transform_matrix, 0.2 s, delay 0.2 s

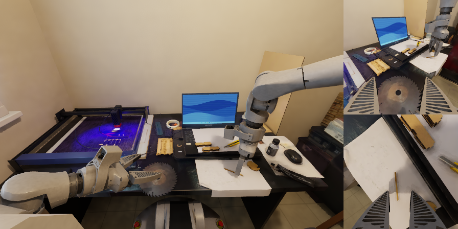R 200 -280 34, -1 0 -100, 83 -56 -1, 54. L 140 123 131, 63 -62 -47, -71 -71 0, 119. Base. Camera -237 25 571, 87 1 -49, 0 -100 -2
right matrix: 0.558 0.830 -0.009 0.200 0.830 -0.558 0.002 -0.280 -0.004 -0.009 -1.000 0.034; gripper: 0.054
left matrix: 0.329 -0.706 0.627 0.140 -0.331 -0.708 -0.624 0.123 0.884 -0.002 -0.467 0.131; gripper: 0.119
base: 0.000 0.000 0.000

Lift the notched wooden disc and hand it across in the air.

right matrix: 0.740 0.672 0.003 0.219 0.672 -0.740 0.001 -0.323 0.003 0.001 -1.000 0.038; gripper: 0.057
left matrix: 0.331 -0.705 0.627 0.140 -0.332 -0.709 -0.622 0.124 0.883 -0.002 -0.469 0.131
